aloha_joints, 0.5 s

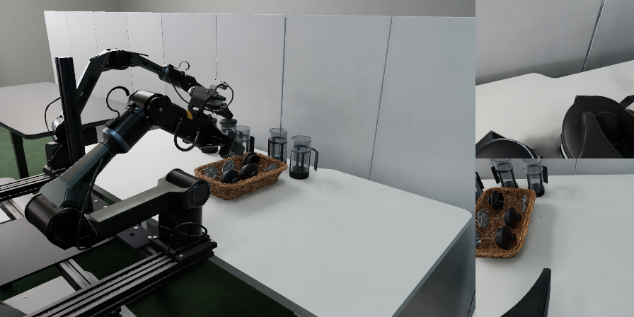R joints 1 -2 -28 -1 65 0, 107 -313 272, 85 1 -53, -1 -100 -2, 98. L joints -16 123 -93 1 12 -2, 579 145 175, 75 -22 -63, -27 -96 0, 26. Camera -487 -923 558, 68 64 -35, 69 -72 1
[-0.276, 2.148, -1.618, 0.018, 0.205, -0.031, 0.26, 0.026, -0.037, -0.489, -0.020, 1.131, -0.003, 1.00]

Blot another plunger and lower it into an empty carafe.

[-0.276, 2.171, -1.599, 0.015, 0.157, -0.025, 0.00, 0.026, -0.037, -0.489, -0.020, 1.131, -0.003, 1.00]
